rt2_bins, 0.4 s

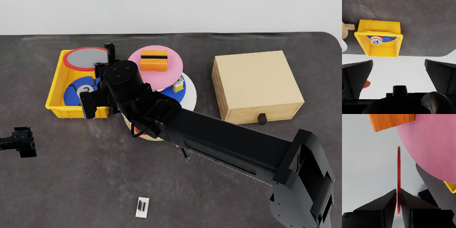R 425 167 255, 78 58 -24, -35 8 -93, 4. L 257 340 233, 70 6 -71, -9 100 0, 84. Camera 6 -3 734, 51 0 -86, -1 -100 -1

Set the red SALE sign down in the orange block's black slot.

0 138 107 183 154 169 156 255 128 128 128 128 128 128 12
